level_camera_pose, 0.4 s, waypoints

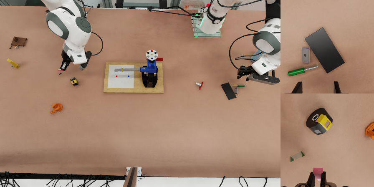R -439 781 421, -58 80 -15, -12 -27 -96, 13. L 602 803 368, -1 100 0, -97 -1 26, 50. Camera 936, 0 95 32, 100 0 0
R390695355442580485488473404013 L650701342499600500403499526050

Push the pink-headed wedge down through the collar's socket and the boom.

R426676354466591477447462425000
